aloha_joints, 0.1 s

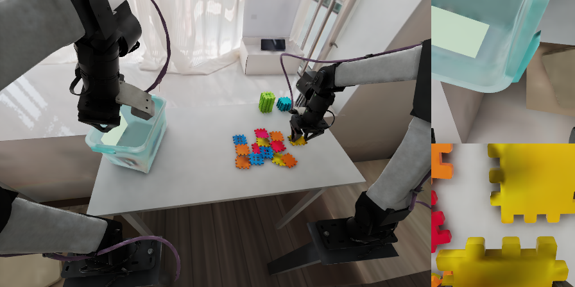R joints 7 108 70 -55 0 6, 317 -273 57, -5 0 -100, 1 -100 0, 43. L joints -16 80 84 -88 -22 71, 246 304 257, 19 33 -92, -98 -3 -21, 61. Camera -92 103 560, 62 -10 -78, -10 -99 5
[-0.277, 1.400, 1.464, -1.541, -0.379, 1.243, 0.69, 0.118, 1.879, 1.222, -0.961, -0.001, 0.110, 0.48]

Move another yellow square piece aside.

[-0.277, 1.400, 1.464, -1.541, -0.379, 1.243, 0.70, 0.043, 1.774, 1.075, -0.884, -0.001, 0.002, 0.31]
